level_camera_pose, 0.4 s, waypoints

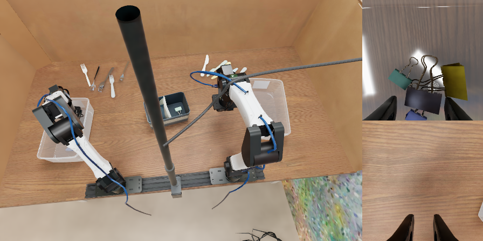R 164 801 474, -1 99 16, 100 0 10, 19. L -556 935 473, -20 98 -1, 1 1 100, 45. Camera 965, -2 89 46, 100 2 0
R541700368499599516600500510019 L361734368480598499501501600045

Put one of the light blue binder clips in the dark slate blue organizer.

R541700368499599515599500510019 L361735369481598499505502600045
